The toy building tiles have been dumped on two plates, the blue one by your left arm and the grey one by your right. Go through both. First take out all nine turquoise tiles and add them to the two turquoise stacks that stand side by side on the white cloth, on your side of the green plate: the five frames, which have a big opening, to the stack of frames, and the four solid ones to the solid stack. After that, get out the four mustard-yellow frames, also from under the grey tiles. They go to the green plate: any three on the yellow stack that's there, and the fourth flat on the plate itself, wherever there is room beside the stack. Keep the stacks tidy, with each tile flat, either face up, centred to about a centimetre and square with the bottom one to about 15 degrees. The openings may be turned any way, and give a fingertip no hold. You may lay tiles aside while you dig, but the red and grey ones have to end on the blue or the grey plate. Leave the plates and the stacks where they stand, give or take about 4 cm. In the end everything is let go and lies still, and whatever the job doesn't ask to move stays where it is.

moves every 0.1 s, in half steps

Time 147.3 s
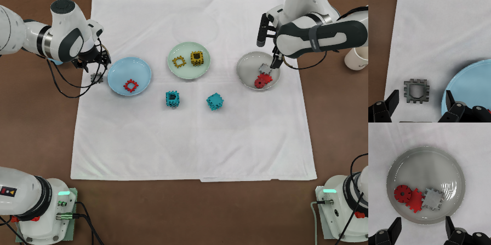C570 R583732402500600499524500597070e628597315 L403746401497600500598503518075e383599318

L477494462502508496500
L498490470504506496500
L504488474504504496500
L502488474504504496500
L500488472
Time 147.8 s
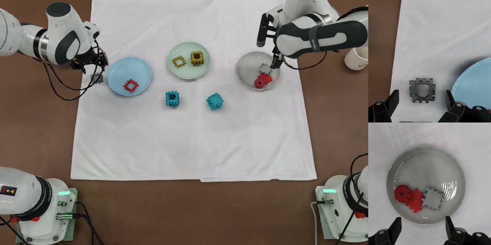C570 R583732402500600499524500597070e628597315 L402747400498600502599502516075e382598317

L498490472
L498492474
L500496480
L502500490
L502504498
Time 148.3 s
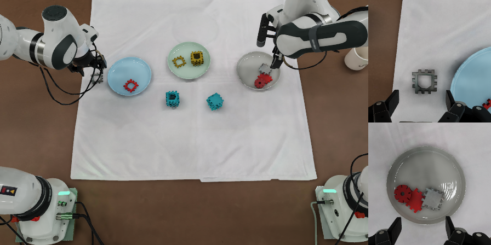C570 R583732402500600499524500597070e628597315 L402745396498600503599501514075e382596313

L502506504
L502506506
L500506508
L500506508
L502506506
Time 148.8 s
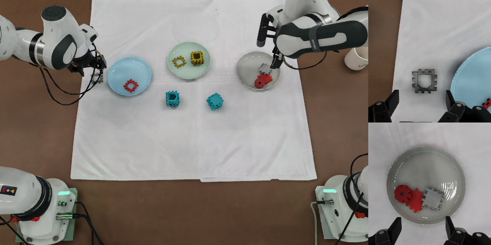C570 R583732402500600499524500597070e628597315 L402745396499600502599501515075e382596313

L502506506
L504506506
L502506506
L502506506
L502504506
L500502504
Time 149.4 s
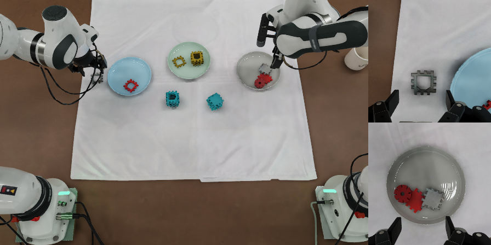C570 R583732402500600499524500597070e628597315 L402746396499600502599501515075e382597314

hold
hold
hold
hold
L498520502498500500490
L496544508496500498490
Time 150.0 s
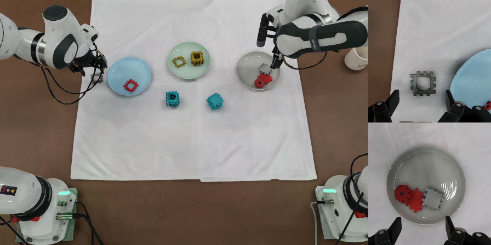C570 R583732402500600499524500597070e628597315 L402746397499600502599501515074e382597315

L496556508496500498491
L496562510
L500552508
L502538506
L502524504
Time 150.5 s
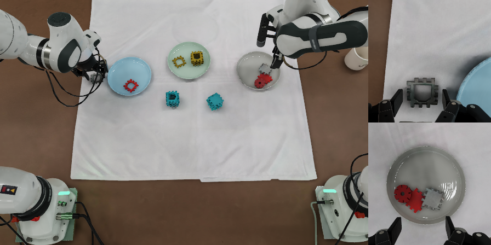C570 R583732402500600499524500597070e628597315 L402756397500600500599500515065e382602322

L500516504
L498508504
L498504502
hold
hold
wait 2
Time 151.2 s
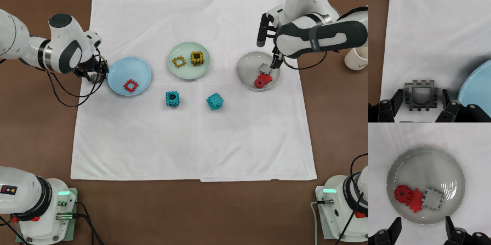C570 R583732402500600500523500597070e628597315 L402757397500600500599500515065e382603323

L498500502500502500465
L498498500500502500465
L498494500500500500467
L498492500500500500480
L498478500500500500480
L498466500500500500480
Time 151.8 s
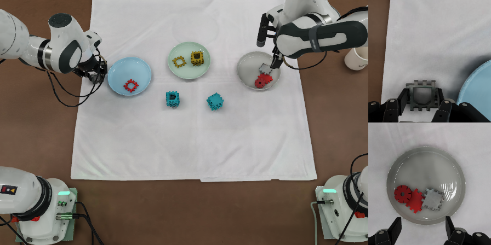C570 R583732402500600500523500597070e628597315 L402757398501600500599499515050e382603323

L498452500
L498440496
L512438492
L526438488496496500490
L566450489496494500490
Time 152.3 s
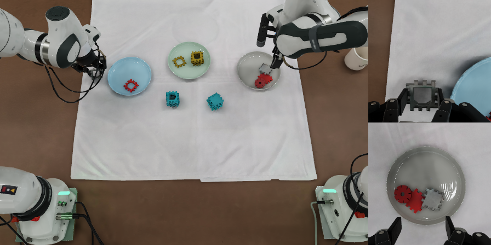C570 R583732402500600500523500597070e628597315 L403750400501600501599499514050e383600320

L598462489496490502490
L626484492496486502490
L638500492496484502490
L612520496496486502490
L582536499496488502490
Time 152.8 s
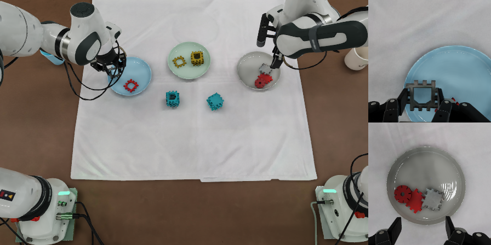C570 R583732402500600500523500597070e628597315 L425747399501600501598499518050e389601319

L540548503496490502490
L514552504498492504490
L500542506498492504490
L498530506500494504490
L498514506502494504490
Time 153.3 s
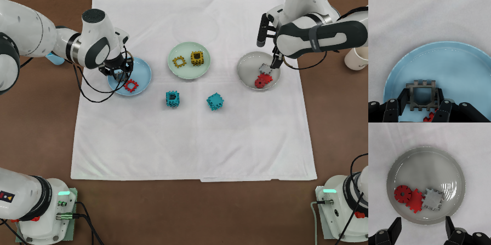C570 R583732402500600500524500597070e628597315 L428756398501600498598499520050e392606324

L498502506502494504490
L498496504502494504490
L498498504502494504490
L496500502502496504514
L496502502502496504510
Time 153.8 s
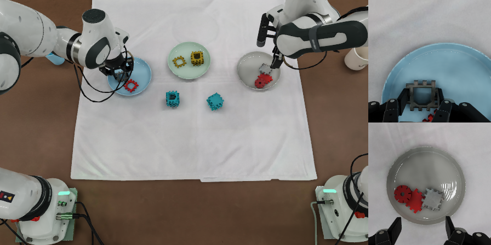C570 R583732402500600500524500597070e628597315 L428756399501600499598499522053e392606325

L496498502502496504510
L496494502
L498474502
L496454502
L506426490502500504512
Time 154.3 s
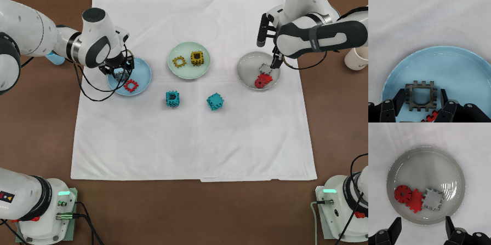C570 R583732402500600500524500597070e628597315 L429754400501600500597499523060e392606323

L514402474500500504512
L541372445500500504511
L563352419
L559382413
L545420417
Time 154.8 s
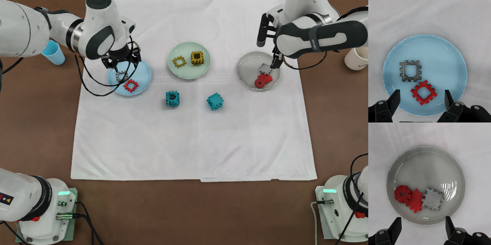C570 R583732402500600500524500597070e628597315 L439735395500600501598500522072e392598313

L517462436
L499490456
L488500472
L490500480
L492496484
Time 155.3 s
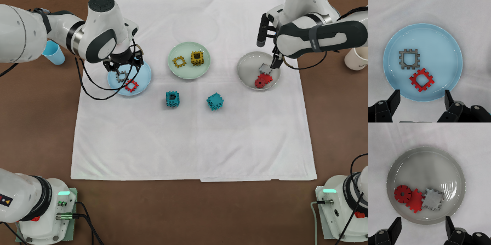C570 R583732402500600500524500597070e628597315 L441732390500600500598500522072e392595308

L492496486
L494494486
L496492488
L498492490
L500492492
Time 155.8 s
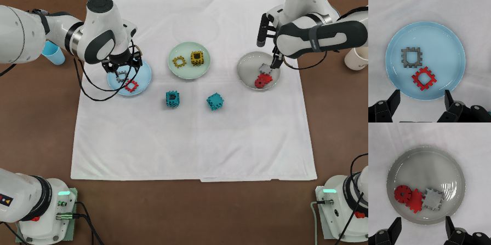C570 R583732402500600500524500597070e628597315 L440732389499600500597501523072e391594307

L502494494
L502498496
hold
hold
hold
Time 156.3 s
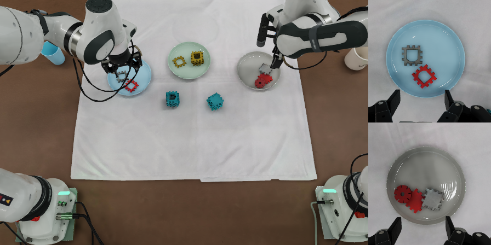C570 R583732402500600500524500597070e628597315 L440731388500600500597500523072e391594306

hold
hold
hold
hold
hold
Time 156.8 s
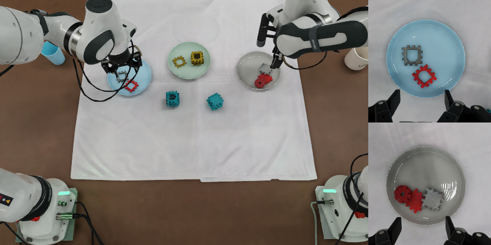C570 R583732402500600500524500597070e628597315 L440731388500600500597500523072e391594306

hold
hold
hold
hold
hold
